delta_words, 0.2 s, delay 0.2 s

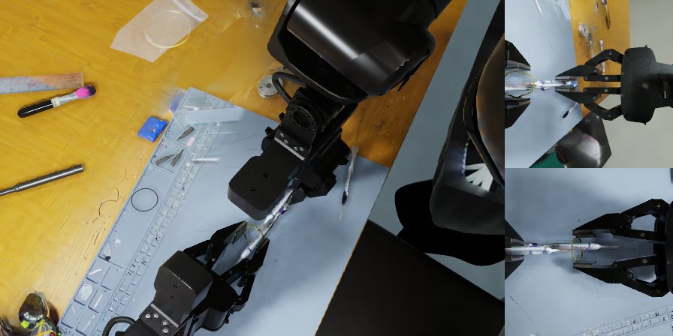R 47 924 304, -14 98 -16, -78 -1 63, 9. L -4 934 239, 59 35 73, 78 0 -63, 28. Camera 961, 0 94 34, 100 0 0

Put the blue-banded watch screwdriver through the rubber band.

R left 25 down 3 near 30 tipaway 0 close 9 L right 0 close 11
